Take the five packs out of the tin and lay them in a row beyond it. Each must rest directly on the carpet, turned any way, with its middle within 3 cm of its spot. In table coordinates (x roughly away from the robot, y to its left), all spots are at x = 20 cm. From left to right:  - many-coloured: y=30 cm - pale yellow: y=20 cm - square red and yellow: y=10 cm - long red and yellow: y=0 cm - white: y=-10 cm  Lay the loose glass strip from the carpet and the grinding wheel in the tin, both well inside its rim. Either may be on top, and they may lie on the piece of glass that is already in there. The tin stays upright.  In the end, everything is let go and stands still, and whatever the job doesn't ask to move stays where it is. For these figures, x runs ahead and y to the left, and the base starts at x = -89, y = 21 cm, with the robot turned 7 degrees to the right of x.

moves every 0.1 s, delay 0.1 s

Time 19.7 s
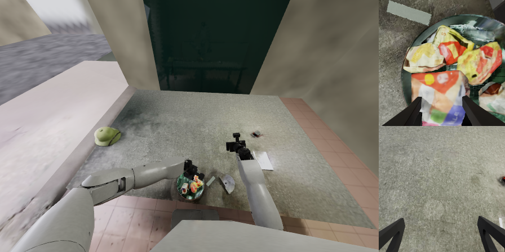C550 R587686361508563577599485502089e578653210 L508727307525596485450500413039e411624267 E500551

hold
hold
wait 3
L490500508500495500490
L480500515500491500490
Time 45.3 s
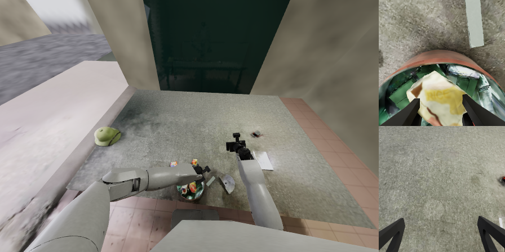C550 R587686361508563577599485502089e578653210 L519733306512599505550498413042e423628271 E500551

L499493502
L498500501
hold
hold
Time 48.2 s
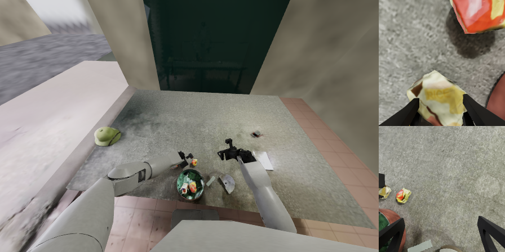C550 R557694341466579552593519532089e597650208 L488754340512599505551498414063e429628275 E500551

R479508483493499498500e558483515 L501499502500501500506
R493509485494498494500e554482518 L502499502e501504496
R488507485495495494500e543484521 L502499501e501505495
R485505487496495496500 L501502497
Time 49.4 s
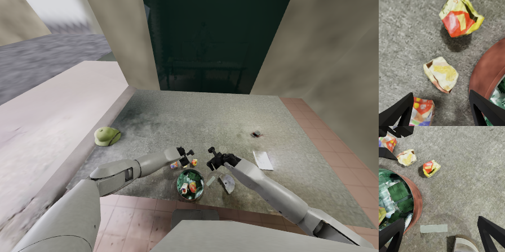C550 R539702326464588530574507567089e627635228 L488733339513599504549497413066e414621274 E500551

R489504494500489497500e512485526 L471480503
R492503498502489496500 L464486502e471481496
R494501503503489496500 L459488502e470480495
R488503496502487497500e504489525 L457487504
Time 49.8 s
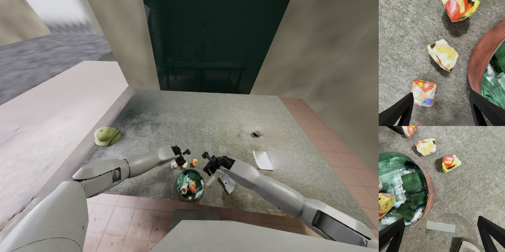C550 R532705322463590524562504579089e629631237 L477728337513599503550497413066e404615272 E500551

R485506491501487497500e503489526 L459487505
R487505493501487496500 L461490501
R489502499502488496500 L460490502
R486502498502488497500 L459490500
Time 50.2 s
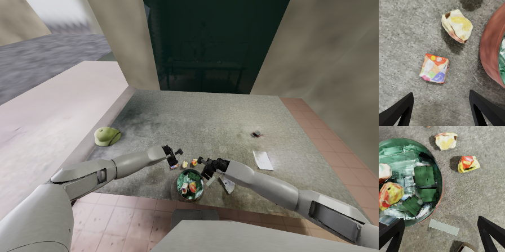C550 R527709316464592517546502589089e630628245 L463725336513599505551497414066e395609269 E500551

R485504495501487497500 L459490500
R481505491501486497500e493493526 L459490501
R480505492501486497500 L459489501
R483502497502488498500 L463489502
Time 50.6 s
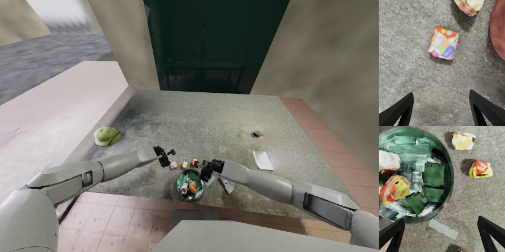C550 R521713309466594509527500596089e628625253 L448723334513599504551497414066e387604264 E500551

R483502499502486497500 L466491502
R483505493501482496500 L469491502e486493485
R481505492501480495500 L481493503e492498488
R480502496502481496500 L491497502
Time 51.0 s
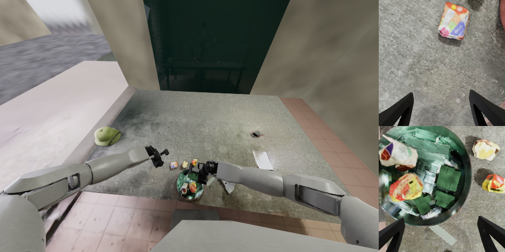C550 R515716305470595502503499600089e623623263 L437720335513599506551498414066e382600261 E500551

R475504494502482496500 L497499500
R471507489502483496500 L501499502
R474506489501487498500 L500498504
R473507486501486498500e475511504 L500497504
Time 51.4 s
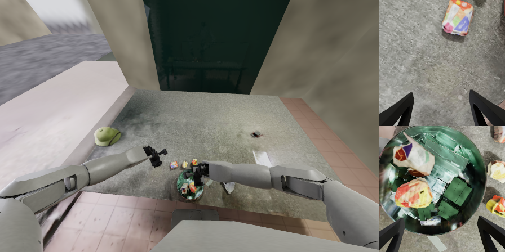C550 R506719301475597498480497598089e614622272 L436720334512599505551498414066e381600259 E500551

R475509485501484497500e473514501 L501498502
R482510486500490498500 L500499502
R484508485499490497500 L500499502
R484507488500488497500
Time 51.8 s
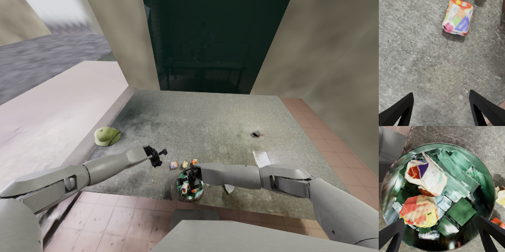C550 R499723295480598495464498593089e606625273 L436720334512599506551499414066e381600259 E500551

R483506491501488497500e481512496
R485500498501492499500e488515487
R489503494500495500500
R495509484498494498500
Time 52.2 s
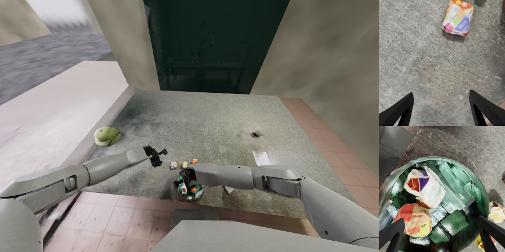C550 R493723294483598494452497587089e600628273 L436720334512599506551499414066e381600259 E500551

R495507490499494498500e492510490
R494503497500495499500e492512487
R491502494500496500500
R493505487499495499500
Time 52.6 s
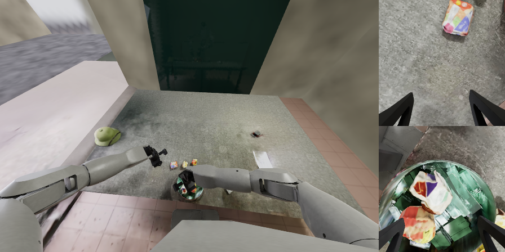C550 R492725293486599493446498584089e597631270 L436720334512599506551499414066e381600259 E500551

R493504491499495499500
R495501498500497499500e494508492
R497500500e497507490
R498501498
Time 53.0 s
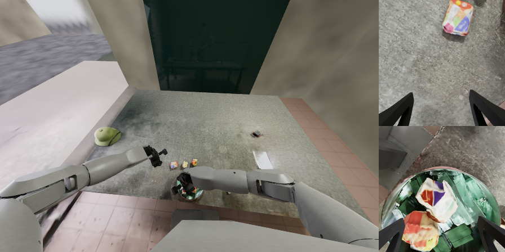C550 R490725292488599493442498582089e595632270 L436720334512599506551499414066e381600259 E500551

R501503493
R501502497
R500500501
hold
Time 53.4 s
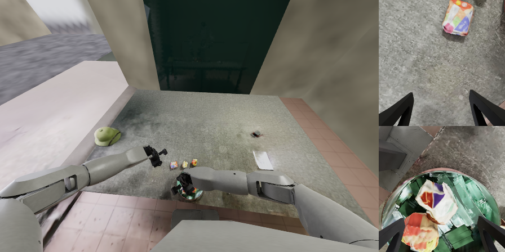C550 R491726290488599492442500581089e595633268 L436720334512599506551499414066e381600259 E500551

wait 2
R501509497
R502517495
R500522494
R497520495e491514481
R496515497e492513481
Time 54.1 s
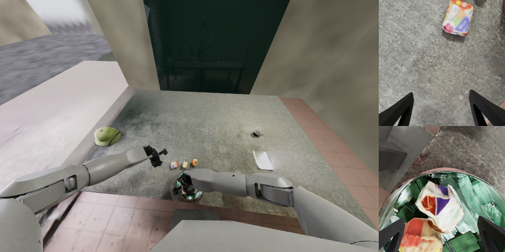C550 R492733290489599493442499581089e593636265 L436720334512599506551499414066e381600259 E500551

R496514492
R498514491
R497511498
R496510501
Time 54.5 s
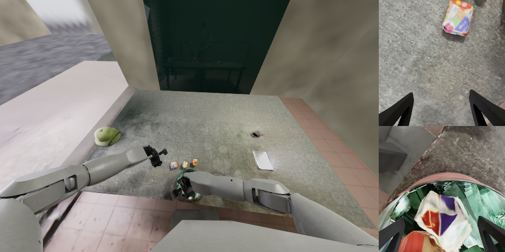C550 R491739287489599491442501582089e590639260 L436720334512599506551499414066e381600259 E500551

R496511500e493506490
R497506499500500501460e496505491
R498503495499500501460
R500501497499500500460
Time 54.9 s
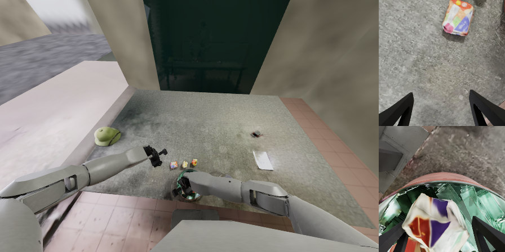C550 R490741288488599492442500582055e588641258 L436720334512599506551499414066e381600259 E500551

R500500500500500500460
R499500500500500500460
R499499500500500500460
R500499500500500500460
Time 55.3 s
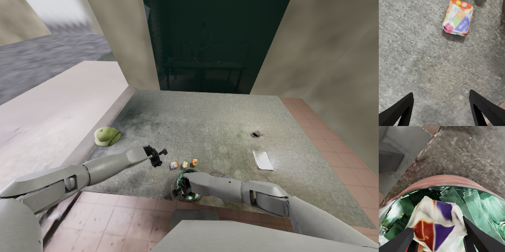C550 R490741288488599492442500582049e589641258 L436720334512599506551499414066e381600259 E500551

R500490500
R500481500
R498468502
R501462504
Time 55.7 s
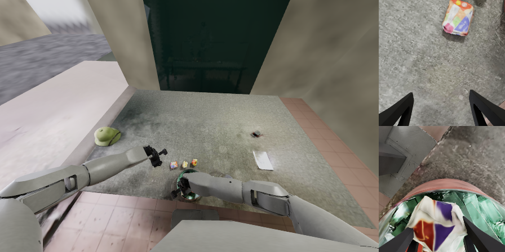C550 R488735285488599490441501581049e591639260 L436720334512599506551499414066e381600259 E500551

R503464506
R502469506
R501482504e506498500
R500493503e502501496
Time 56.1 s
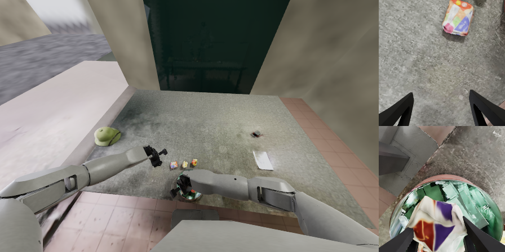C550 R489723287488599491441500581048e595637262 L436720334512599506551499414066e381600259 E500551

R500499502
R501501498
R501501498
hold
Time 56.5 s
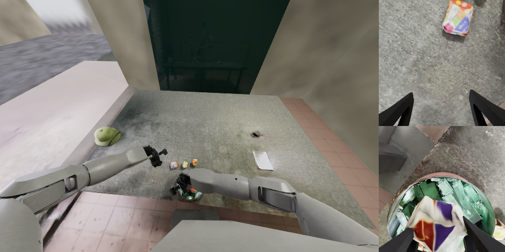C550 R489722288487599492442499581048e595637262 L436720334512599506551499414066e381600259 E500551

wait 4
R510500509500502500490
R520500517500505500490
R528500524501507500490
R532500527501507500490
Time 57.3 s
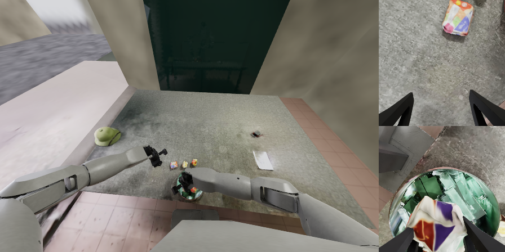C550 R495723292488599492446500584048e599636261 L436720334512599506551499414066e381600259 E500551

R530499526500507500490
R528499526500507500490
R528499526501506500490
R528500526501506500490
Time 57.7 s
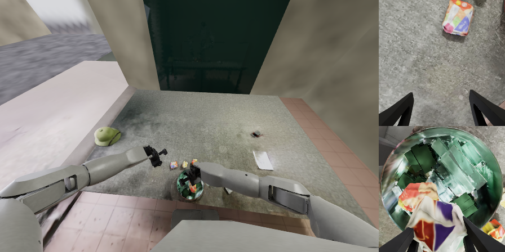C550 R506723301487599493454500589048e606634261 L436720334512599506551499414066e381600259 E500551

R519500517500504500490
R519501519501505500490
R522501522500506500490
R526501527501507500490
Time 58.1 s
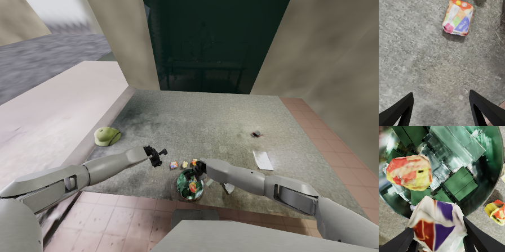C550 R515723308487599493461501592048e610632260 L436720334512599506551499414066e381600259 E500551

R518501519501504500490
R521503519501504500490
R523504522500505501490
R527505527501507500490
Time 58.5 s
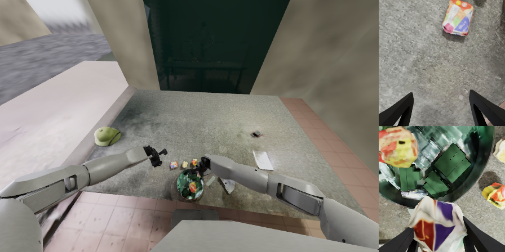C550 R523725316486599494467501594048e613631260 L436720334512599506551499414066e381600259 E500551

R519503519501505500490
R520505517500504500490
R521507520500505501490
R527509527501507500490e500502497
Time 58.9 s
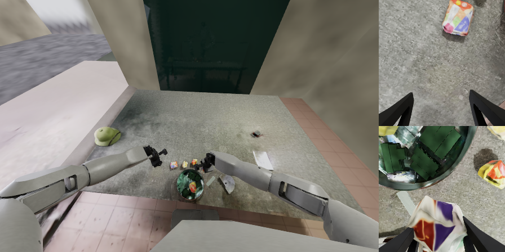C550 R533727324486599495474501597048e615630260 L436720334512599506551499414066e381600259 E500551

R517505517501505500490e499502497
R516507515500504500490
R518511514499505500490
R524513522500506500490
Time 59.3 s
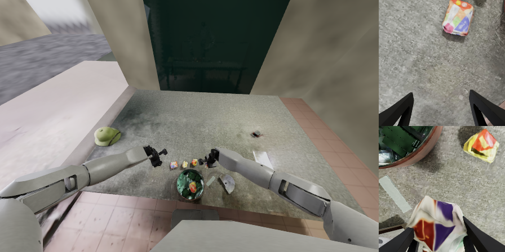C550 R542730331486599497482501598048e615630260 L436720334512599506551499414066e381600259 E500551

R515507517501504500490
R515507517501504500490
R517508521500505501490
R523510528501507501490
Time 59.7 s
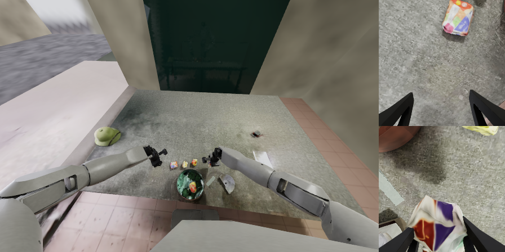C550 R550735337486599497488502599048e614630260 L436720334512599506551499414066e381600259 E500551

R515505521501504500490
R514507518501505500490
R515511520501506501490
R512510518501505500490
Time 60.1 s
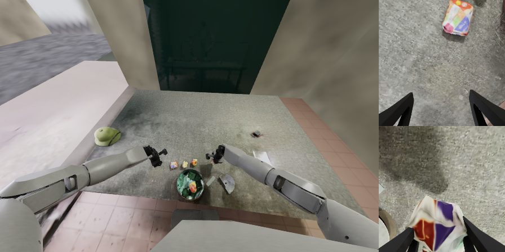C550 R560740345486599499498501600048e610631263 L436720334512599506551499414066e381600259 E500551

R508513513
R503515511
R499516509
R497509506
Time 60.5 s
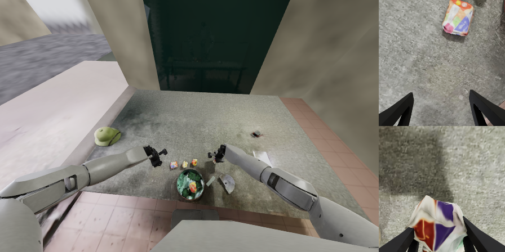C550 R563746348486599499499501600047e606632265 L436720334512599506551499414066e381600259 E500551

R497507504
R497507505
R498508504
R496506503
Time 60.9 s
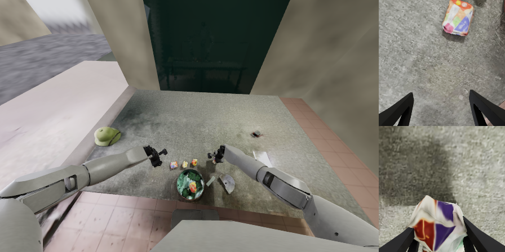C550 R563750348486599499499501600047e602633266 L436720334512599506551499414066e381600259 E500551

R496503503
R496503504
R497505504
R497506503
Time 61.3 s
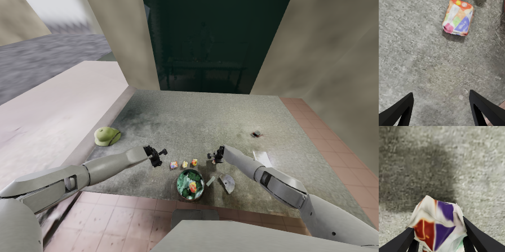C550 R563752348486599499499501600047e599633266 L436720334512599506551499414066e381600259 E500551

R496503503
R496500503501500501528
R497499504501500501528
R499499503501500500524
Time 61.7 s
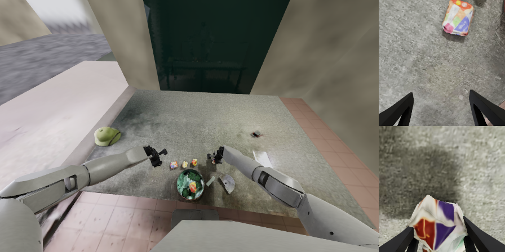C550 R562753348486599499499501600068e597633267 L436720334512599506551499414066e381600259 E500551

R499499503500500500506
R498499503
R498498502
R498499501
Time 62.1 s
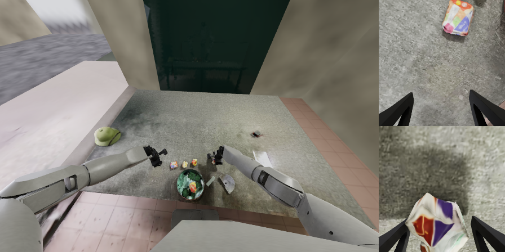C550 R562753349486599499499500600073e597633267 L436720334512599506551499414066e381600259 E500551

hold
hold
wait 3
R500485500
R499471500
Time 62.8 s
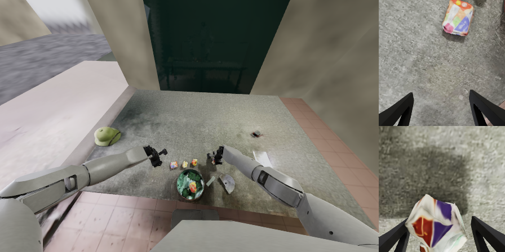C550 R560751349485599499499501600073e600633266 L436720334512599506551499414066e381600259 E500551

R494462493500501502500
R498462487500503502500
R494472479499508507500
R486484471497512511500
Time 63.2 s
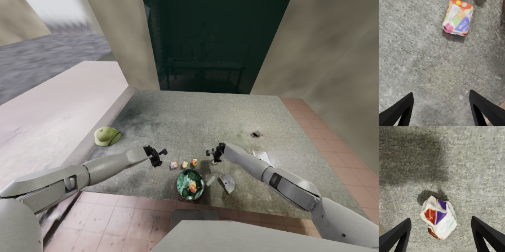C550 R555734348479598501504500600073e610631261 L436720334512599506551499414066e381600259 E500551

R484493465496512511511
R480492464496510511511
R480491470497508509506
R483491473498508509500
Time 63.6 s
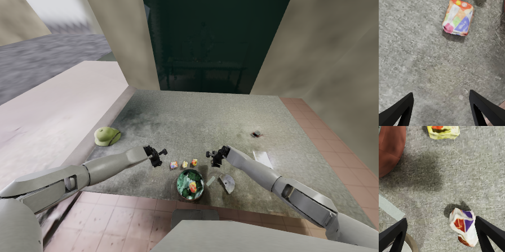C550 R547730335464593501518506598083e617634250 L436720334512599506551499414066e381600259 E500551

R480490472498509510500
R486490475498509508500
R485494470497509506500
R481493469497509506500
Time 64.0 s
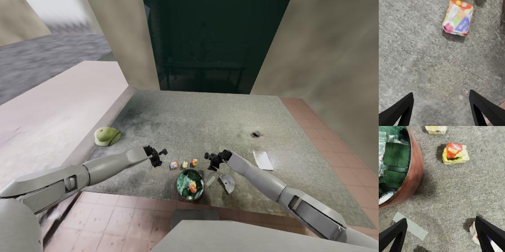C550 R539725328453588506530510595083e619637240 L436720334512599506551499414066e381600259 E500551

R481494471497508505500
R481495471497508498500
R479494471497509491500
R477491474498507492500
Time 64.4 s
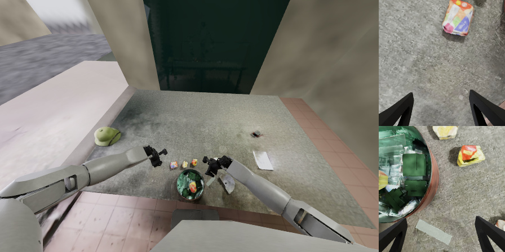C550 R534723318457590508543512589083e618640231 L436720334512599506551499414066e381600259 E500551

R472491474498507493500
R476494472498509490500
R479495474498508491500
R475492485499503499500e490484505 Le508491502
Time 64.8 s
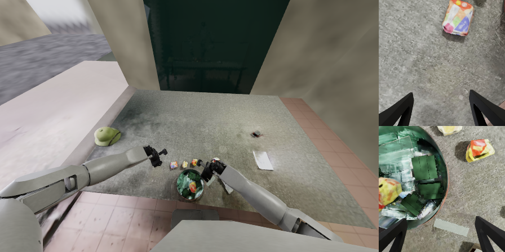C550 R522720308466594511553510584083e615641229 L436720334512599506551499414066e381600260 E500551

R498496487497508489500e523450566 Le508491502
R512493505500508488500e519453558 L500498503e509493500
R505493494499512483500e507457561 L501496503e507494498
R495499482497513482500e495470557 L500499494
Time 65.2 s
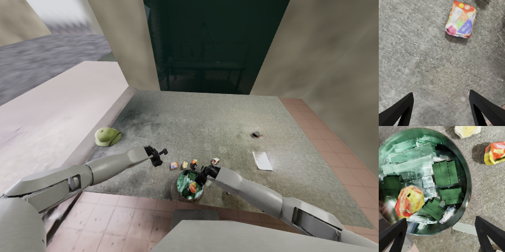C550 R520716304473596511559508580083e618633239 L438717336512599507550500414066e384598260 E500551

R487502474497513482500e483486545 L500502495
R481507470497510486500e479495533 L498503500
R479508472498506491500e480499524 L498502502
R480508477499503495500e483499518 L498502500
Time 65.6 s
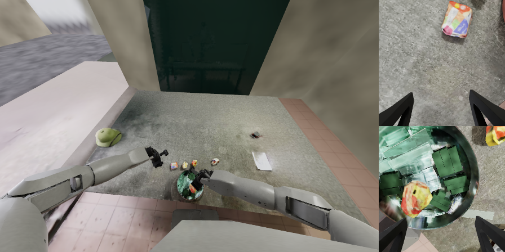C551 R514726294488599509568501573083e615634251 L436724333512599506551499414066e383602259 E500551

R486503491
R493502500
R499505501e498494512 L501498501
R500507497e498493514 L500498501
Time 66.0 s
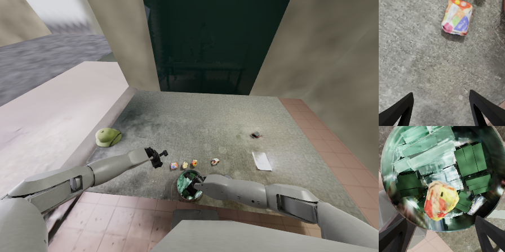C551 R508728290489599509569501572083e610635255 L436724333512599506551499414066e383603258 E500551

R498504499
R495501504
R495503498500501501500
R496504496
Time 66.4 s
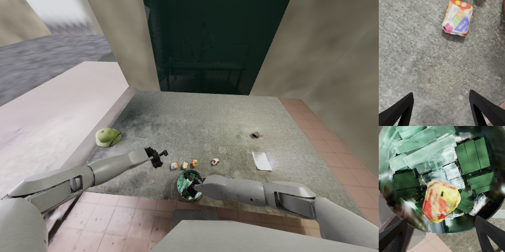C551 R508730289489599509569501572083e610634257 L436724333512599506551499414066e383603258 E500551

R499504497e497497506
R499502497e498496506
R499499498
R499497503
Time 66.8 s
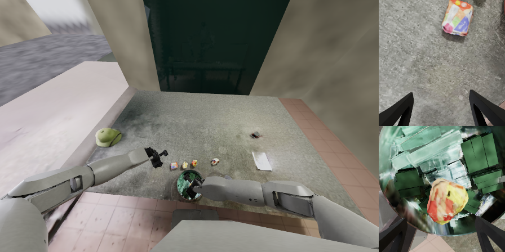C551 R507732287489599508569502572083e609633258 L436724333512599506551499414066e383603258 E500551

R500498502
hold
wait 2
R500507503500505500495
R500515506500510500495
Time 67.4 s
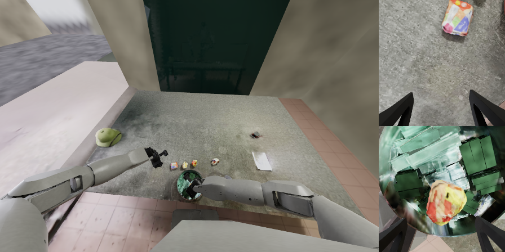C551 R507732289489599510571501570082e608634258 L436724333512599506551499414066e383603258 E500551

R500517504500507499500
R498517494
R498514494
R497512498
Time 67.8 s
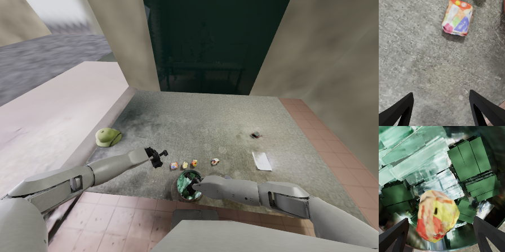C551 R507738291490599511576500566078e605636257 L436724333512599506551499414066e383603258 E500551

R499512500
R499512498
R498512497
R498512498
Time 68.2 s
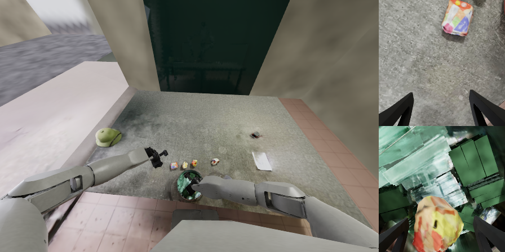C551 R507743292491599511576500565078e603637257 L436724333512599506551499414066e383603258 E500551

R499507497500500500460
R499502496500500500460e499502494
R500501496499500500460
R500501495499500500460
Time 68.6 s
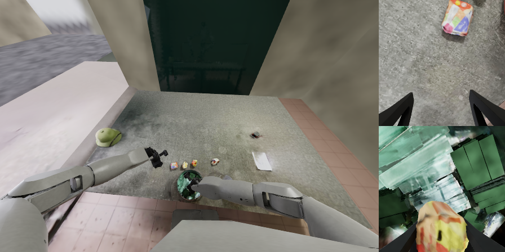C551 R506745292491599512576499565034e601637257 L436724333512599506551499414066e383603258 E500551

R501501496499500500466
R500500496499500500466
R500500497499500500466
R500490497
R500479497
